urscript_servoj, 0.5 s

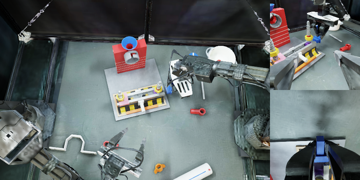R joints -28 12 19 0 59 136, 170 -124 68, 0 0 -100, -96 -29 0, 11. L joints -37 27 11 80 94 -132, -55 31 185, 89 -46 -8, -46 -89 4, 58. Camera -180 24 943, 36 2 -93, 5 -100 0
servoj([-0.4808, 0.2012, 0.3230, 0.0073, 1.0328, 2.3805]) # right
rq_move(208) # right
servoj([-0.6383, 0.4635, 0.1961, 1.4044, 1.6469, -2.2999]) # left
rq_move(8) # left

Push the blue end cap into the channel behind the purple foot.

servoj([-0.4812, 0.2143, 0.3161, 0.0040, 1.0304, 2.3874]) # right
rq_move(255) # right
rq_move(5) # left
